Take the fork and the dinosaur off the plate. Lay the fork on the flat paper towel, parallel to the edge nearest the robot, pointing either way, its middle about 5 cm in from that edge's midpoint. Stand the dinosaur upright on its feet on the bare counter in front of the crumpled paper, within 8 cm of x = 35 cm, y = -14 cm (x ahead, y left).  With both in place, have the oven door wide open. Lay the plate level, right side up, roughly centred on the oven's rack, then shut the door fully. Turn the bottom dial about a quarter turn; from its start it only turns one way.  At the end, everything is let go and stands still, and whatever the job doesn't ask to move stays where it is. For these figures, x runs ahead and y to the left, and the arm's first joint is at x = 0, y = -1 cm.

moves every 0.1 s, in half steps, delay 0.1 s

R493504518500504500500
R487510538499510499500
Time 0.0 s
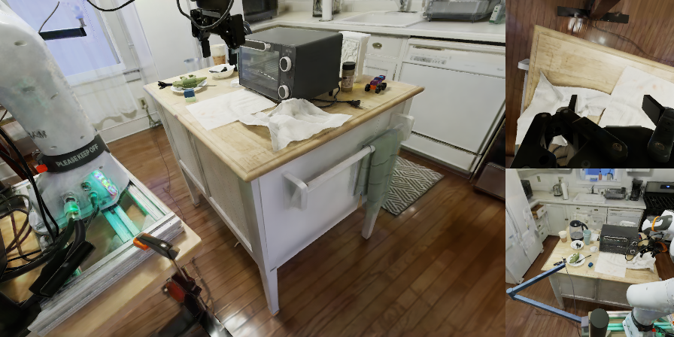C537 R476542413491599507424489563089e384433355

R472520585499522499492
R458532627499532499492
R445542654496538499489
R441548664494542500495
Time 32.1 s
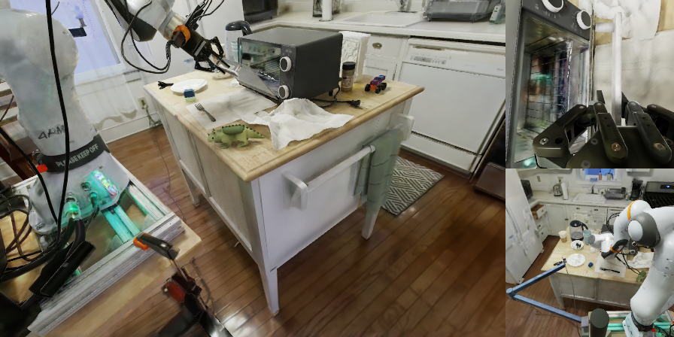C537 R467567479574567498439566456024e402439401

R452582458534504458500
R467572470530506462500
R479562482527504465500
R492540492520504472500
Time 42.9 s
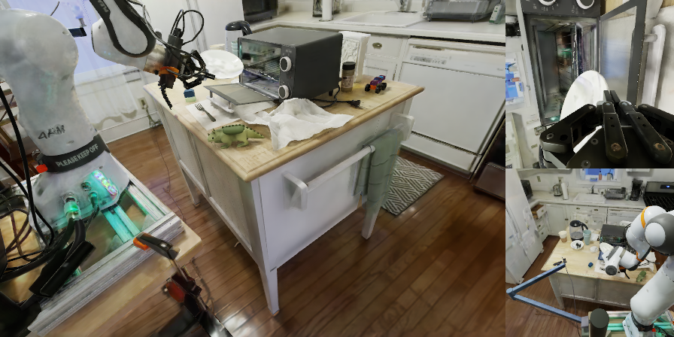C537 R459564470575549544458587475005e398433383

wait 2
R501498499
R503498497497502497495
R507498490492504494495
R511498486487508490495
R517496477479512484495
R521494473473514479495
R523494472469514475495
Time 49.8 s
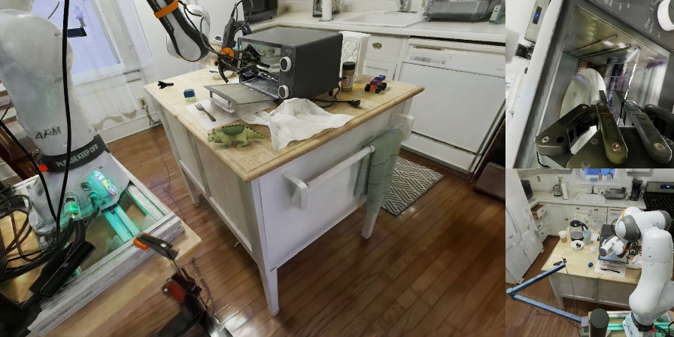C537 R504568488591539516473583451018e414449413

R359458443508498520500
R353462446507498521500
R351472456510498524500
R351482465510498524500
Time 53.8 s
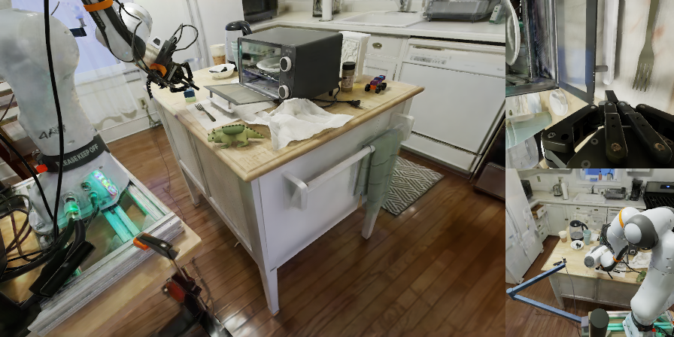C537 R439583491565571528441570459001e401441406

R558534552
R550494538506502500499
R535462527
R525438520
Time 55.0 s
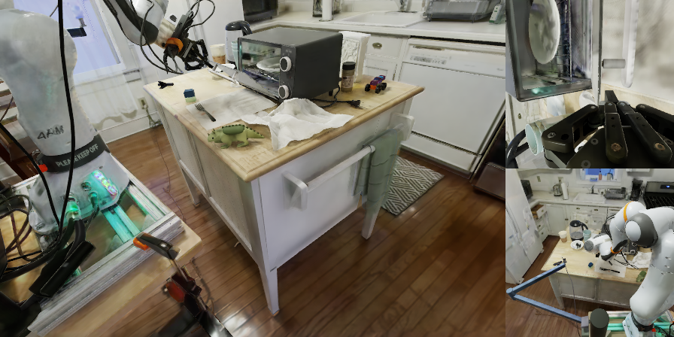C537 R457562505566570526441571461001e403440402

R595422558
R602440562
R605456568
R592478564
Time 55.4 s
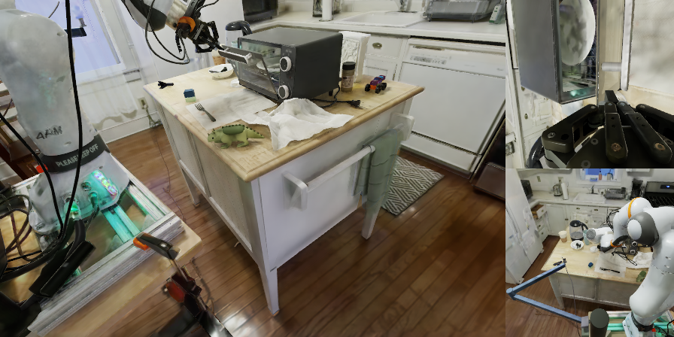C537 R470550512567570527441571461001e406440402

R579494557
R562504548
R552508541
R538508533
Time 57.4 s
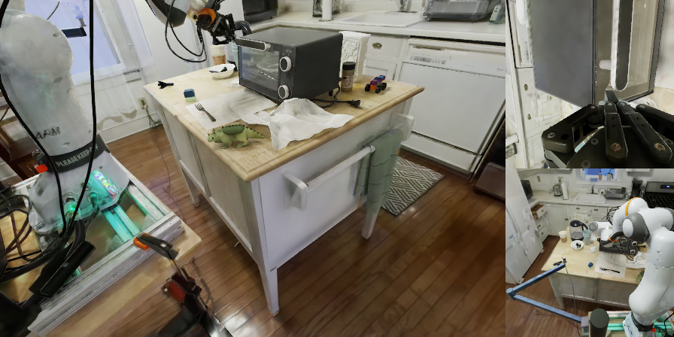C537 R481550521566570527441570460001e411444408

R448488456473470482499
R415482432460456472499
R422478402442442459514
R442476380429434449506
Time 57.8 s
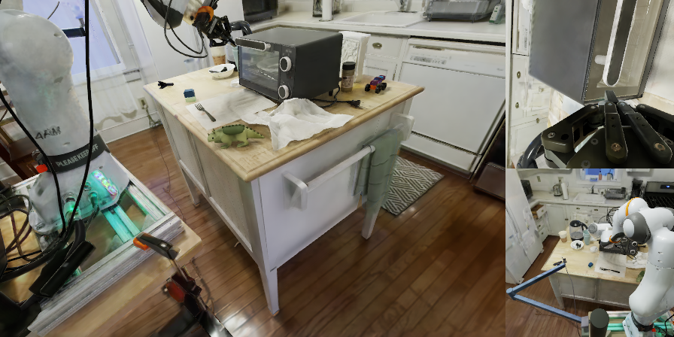C537 R474551517567569529458567438004e408442405

R483482361418428441511
R514490353411424436500
R534500353404424435515
R547506354400424436509
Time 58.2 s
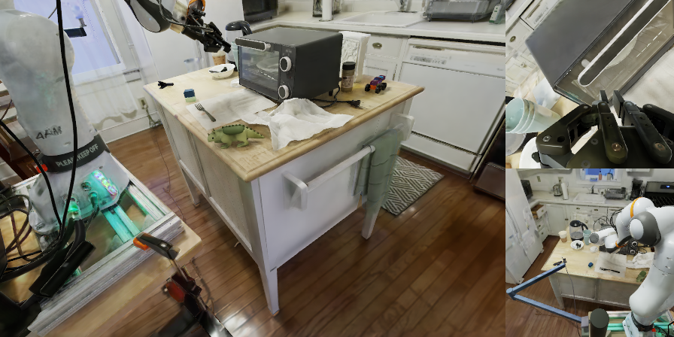C537 R474551500575560528505536407017e405438397

R552512360395428435515
R557514364394430436509
R559520370392432435516
R562524373391434436509
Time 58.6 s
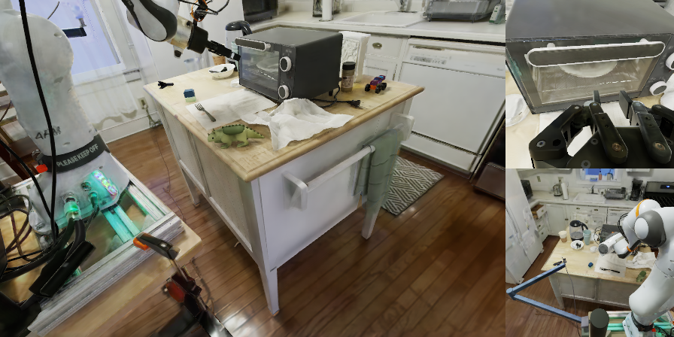C537 R484556481583550526543476413036e405437393

R569534377388438436517
R575542380387440438510
R581552385388446439518
R583560391390448441510
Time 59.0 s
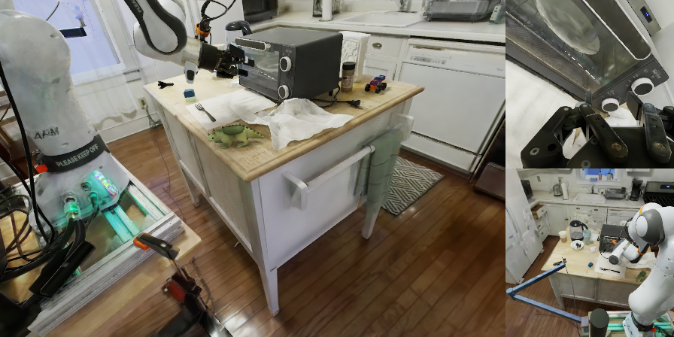C537 R496563463588538526546421459055e409438394

R565552418412460452511
R548542443434468462500
R523522475462478476500
R506506494482484487500
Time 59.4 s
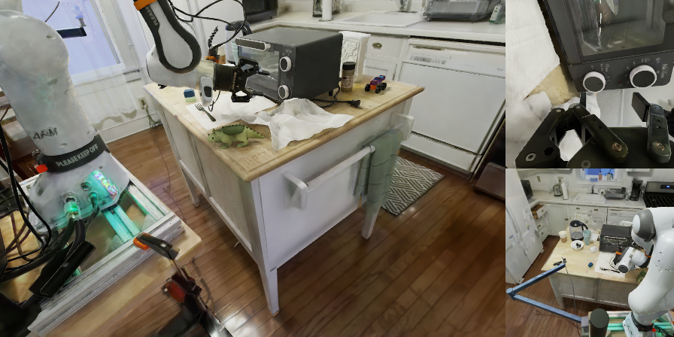C537 R506571450591531527531405502066e415441399

R497496506493490493500
R496488507499492496500
R496488507501494496500
R496488507503494497500
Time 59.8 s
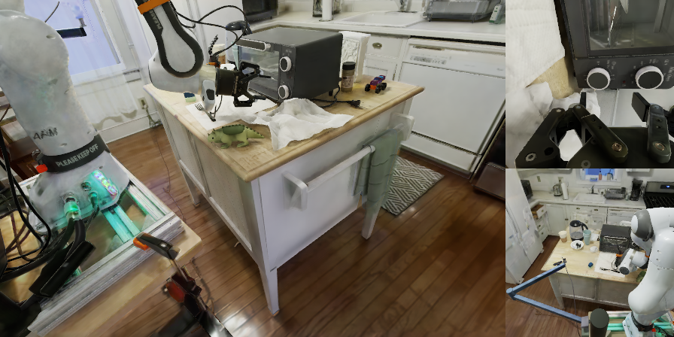C537 R506572450591530528530405506066e416442401

R496490504
R496492501
R496492499
R496494496
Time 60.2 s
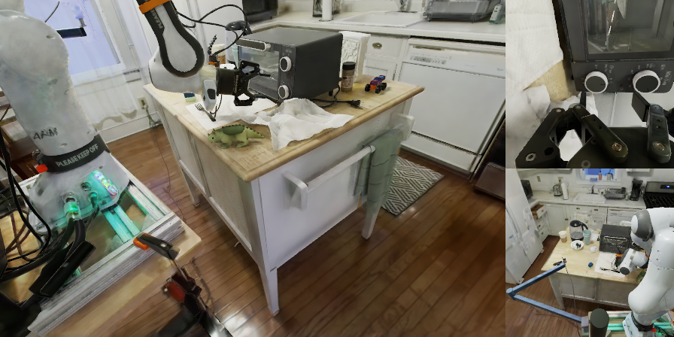C537 R506571452591529530528404507066e416442400

R496494496
R497496494
R499498496
hold
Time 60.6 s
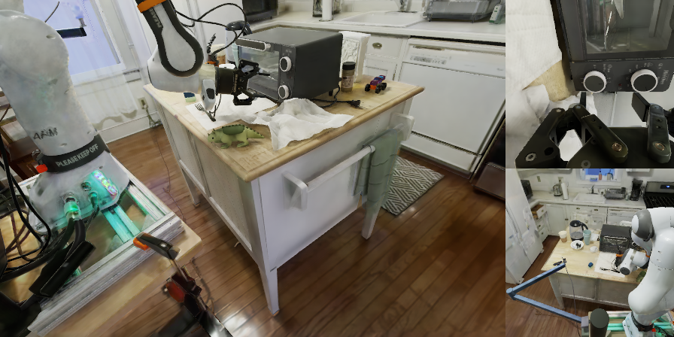C537 R506570451591529530529404506066e415442400

hold
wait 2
R510508504
R516514507
R534532514
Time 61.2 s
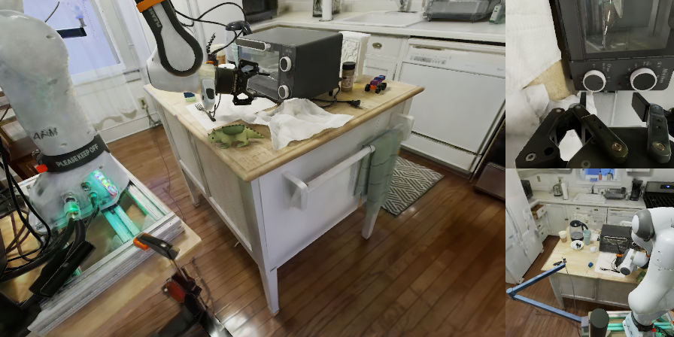C537 R506570451591529530529404505066e416442400

R552548521
R562556525
R566562527
R561556527
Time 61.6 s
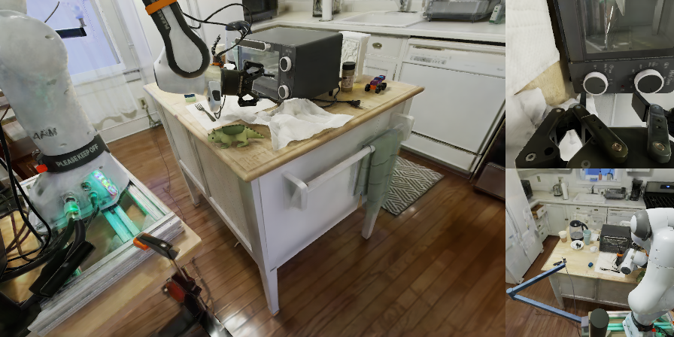C537 R512573452591528530528404505066e419445403

R554548525
R541538521
R533532518
R521528513
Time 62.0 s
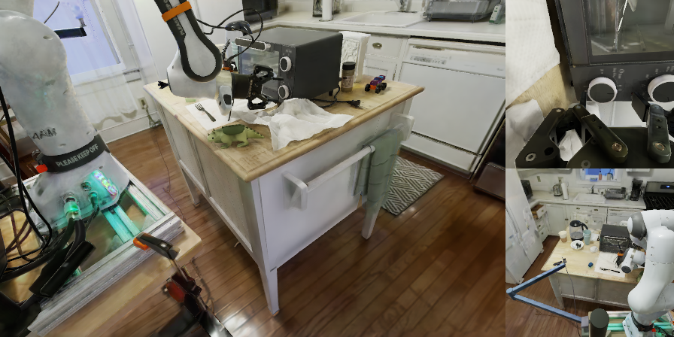C537 R518576454591527530527404505066e423448408

R514524511
R508524508
R508522508
R507522507497500506466
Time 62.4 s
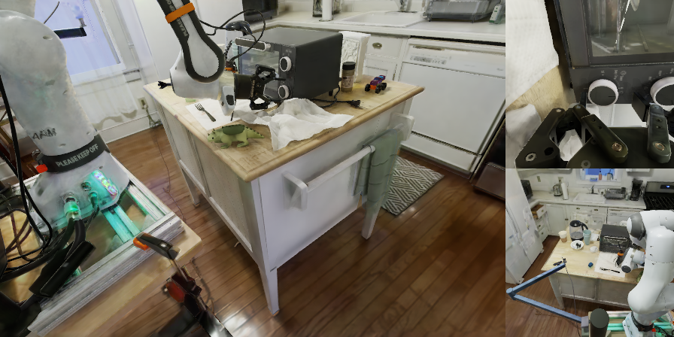C537 R519576455592527530527404505066e423449409

R507522507497500506466
R507520507497500503469
R506514506499500501480
R508506506500500500488
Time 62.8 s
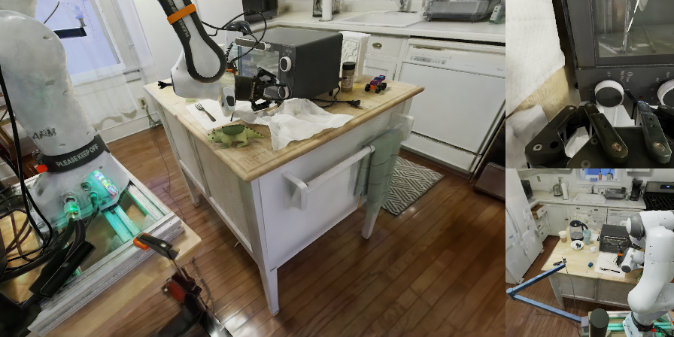C537 R518579455591529530529404506044e424450409

R508506506500500500488
R508506506500500500488
R508506506
R508506506
R508506506
R508506506
R508506506507502501490
R508506506516504504490
R508506506535510510490
R508506506550512516490
R508506506561516518490
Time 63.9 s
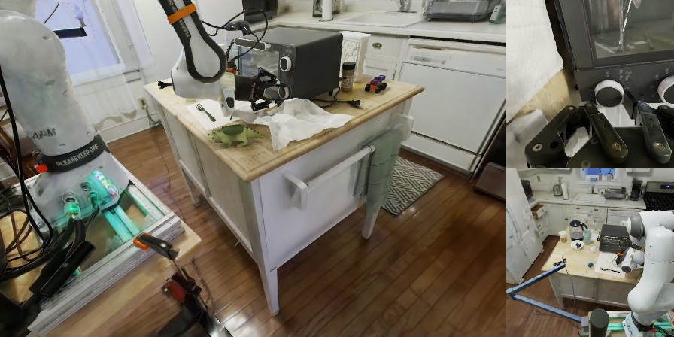C537 R518579455591529531533406493044e424450409

R508506506566516521490
R507506504569518521490
R504506504569518521490e513508501
R503504503569518521490e511508503
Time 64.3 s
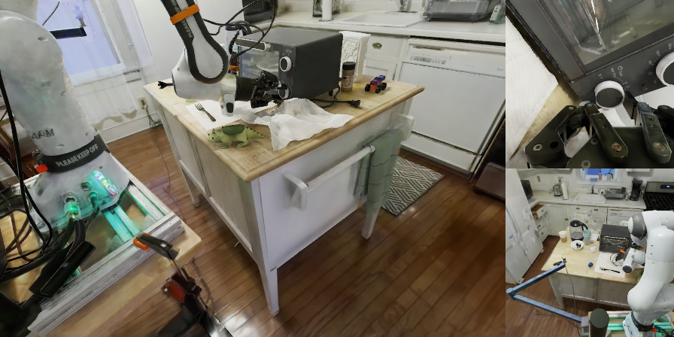C537 R519579455590529533541418460043e426450408

R500504503569518521490
R499504501571518520490
R497504503572520521490
R496504501572520521490
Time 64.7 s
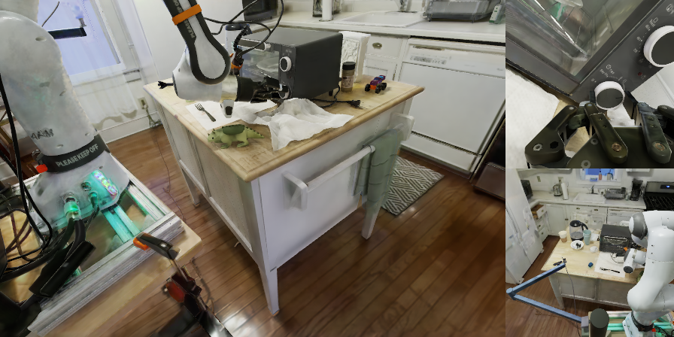C537 R519579455589529534545442432043e427450407

R494504500571518523490
R493504501571518523490
R493504501571518523490
R493504501569518521490
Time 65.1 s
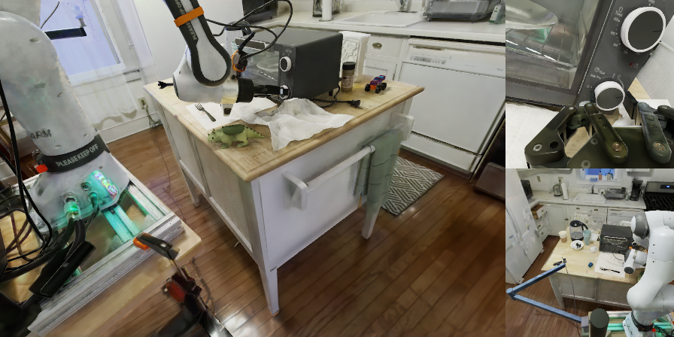C537 R519579456589528536543474414044e429451406

R493504501568518523490
R493502501555514518490e503506506
R493502501542512514490e500504508
R493502501527508507490
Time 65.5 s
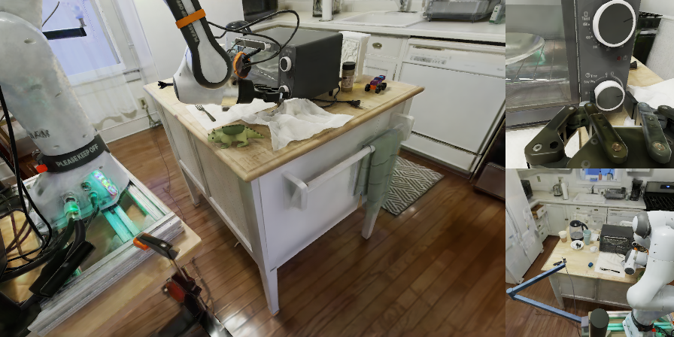C537 R519580456589527538538504408044e430451405

R493502501516506501490
R492502500508504500514
R492502500507502499512
R492502500504502499512
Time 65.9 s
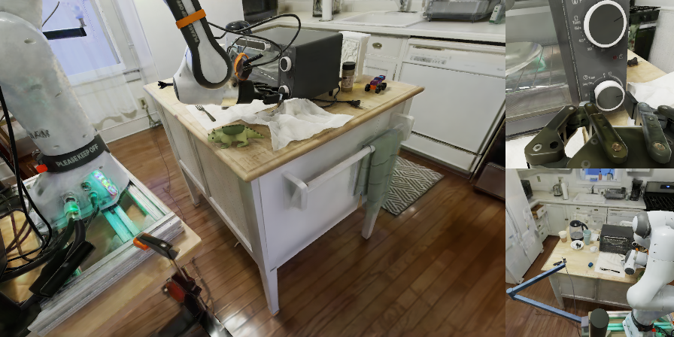C537 R519580456589527538537510407052e430451405

R493500501
R493496501
R496494501
R496494499
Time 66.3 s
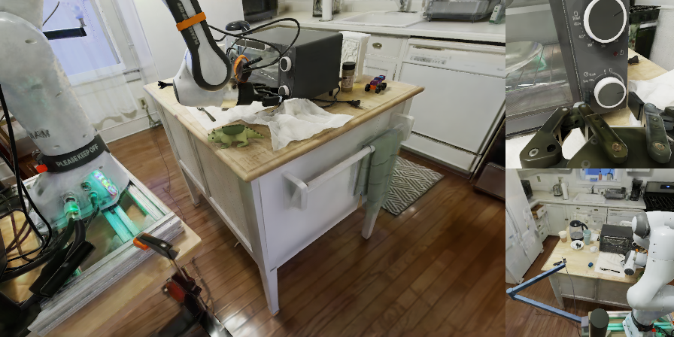C537 R519581456589526538537511408056e430452406

R497494494
R497496494
R497496494
R499496496
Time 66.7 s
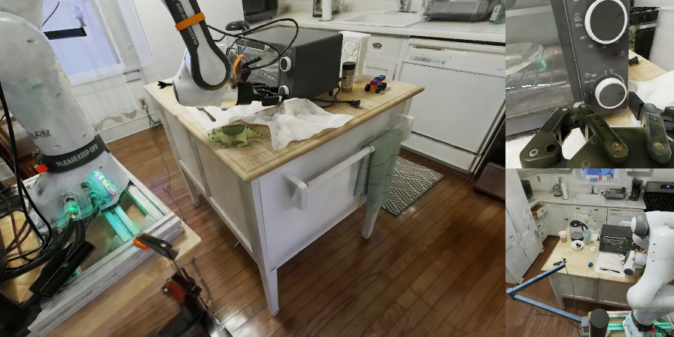C537 R519580456589526538536511407056e430452406

R487490493
R476486490
R452472480
R434458473
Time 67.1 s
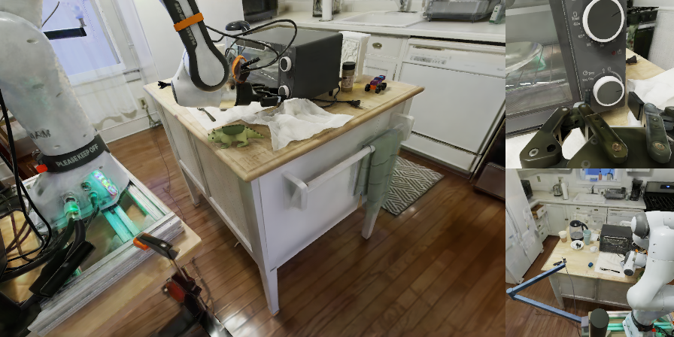C537 R517580455589526537536511407056e428450405

R426430469
R428406468
R443404472
R456410476
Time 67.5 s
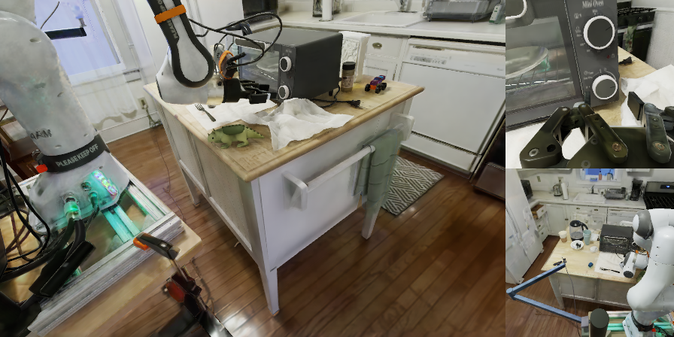C537 R508572451589525537535512407056e422444400

R470438484
R482462493
R489482497494498500500
R494494500493498501500
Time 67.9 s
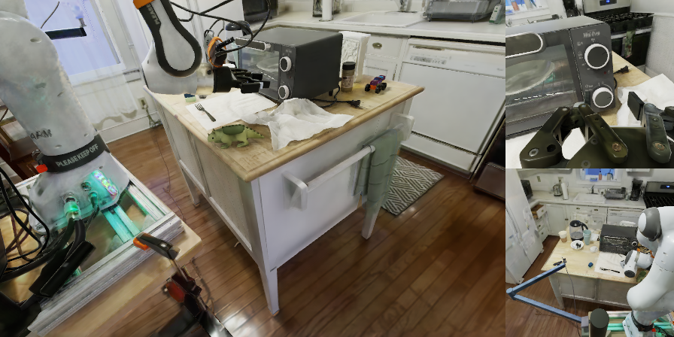C537 R505565449590524538535513407056e416439393

R497498503493498501500
R499496504493498501500
R499494504
R501494504
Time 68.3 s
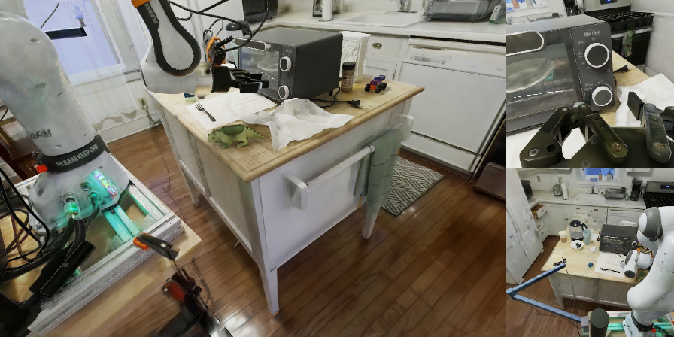C537 R504565449589525538536511407056e415439392

R503496503
hold
hold
R504502499
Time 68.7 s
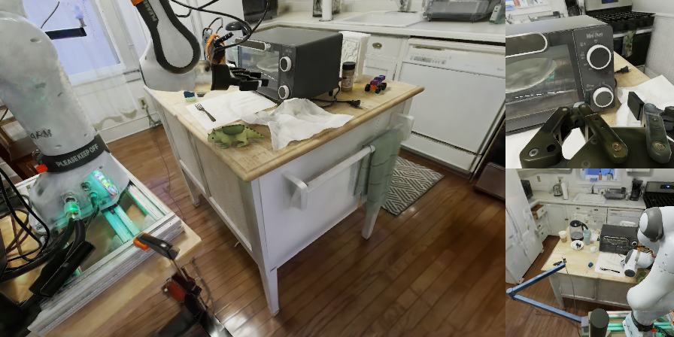C537 R504564449589526538536511407056e414438391

R504502499
R504502499
hold
hold
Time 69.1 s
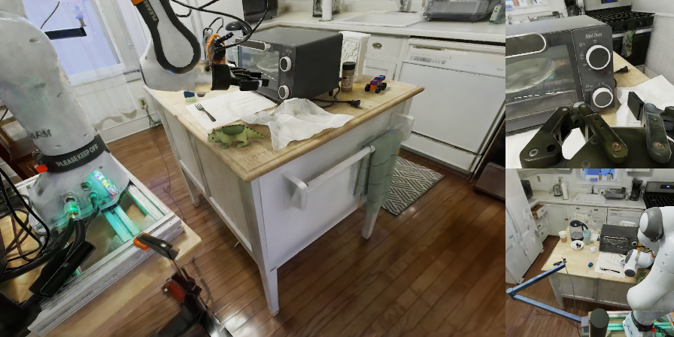C537 R504564449589526538536511407056e414438391

hold
hold
hold
hold
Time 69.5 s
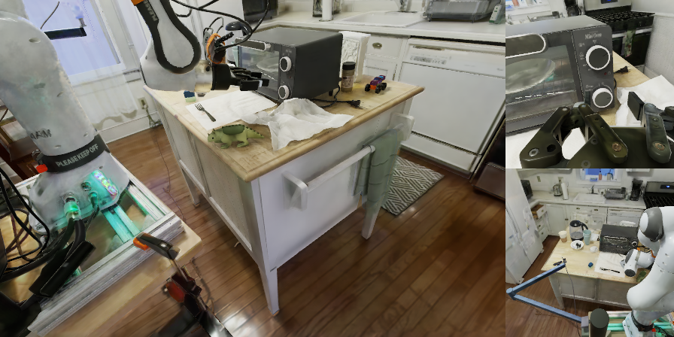C537 R504564449589526538536511407056e414438391

hold
hold
hold
hold
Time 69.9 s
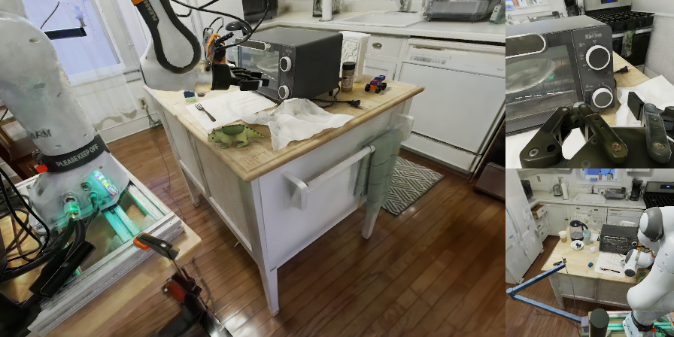C537 R504564449589526538536511407056e414438391

hold
hold
hold
hold
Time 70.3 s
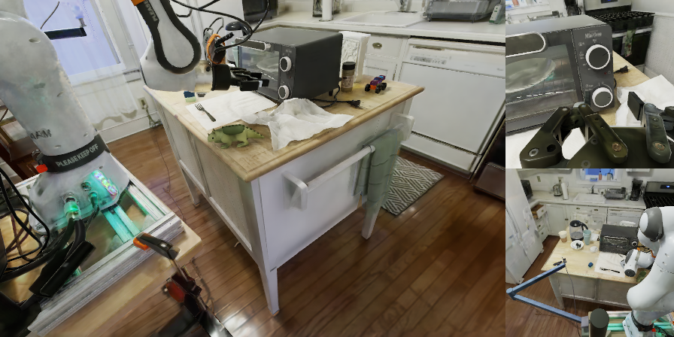C537 R504564449589526537536511407056e414438391

done
